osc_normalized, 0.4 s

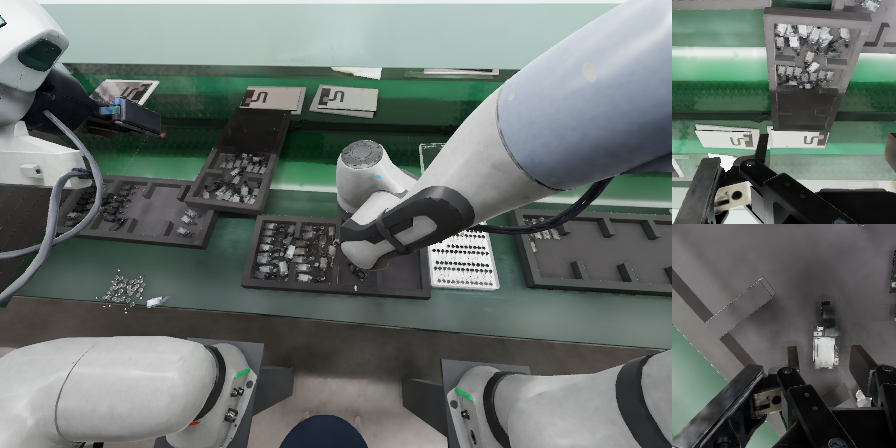R 354 3 29, 1 0 -100, -82 58 -1, 44. L 350 366 400, 51 -1 -86, 0 100 -2, 88. Camera 43 10 704, 47 7 -88, 8 -100 -3

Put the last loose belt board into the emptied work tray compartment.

[-0.001, 0.002, 0.325, 0.004, 0.003, 0.002, -1.00, 0.000, 0.000, 0.000, 0.000, 0.000, 0.000, -1.00]
